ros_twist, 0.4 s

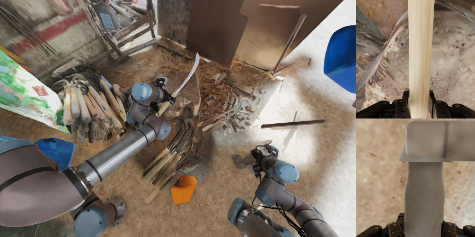R 355 -431 11, 30 -11 -95, 85 48 22, 50. L 671 108 172, 45 -32 -83, 63 77 5, 32. Camera 227 5 875, 39 7 -92, 7 -100 -4

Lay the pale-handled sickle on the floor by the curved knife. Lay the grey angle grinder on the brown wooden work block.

right_twist: {linear: {x: 0.012, y: -0.022, z: 0.194}, angular: {x: -0.06, y: 0.00, z: 0.23}}
right_gripper: {position: 0.010}
left_twist: {linear: {x: -0.066, y: -0.084, z: 0.172}, angular: {x: 0.15, y: -0.05, z: -0.42}}
left_gripper: {position: 0.000}
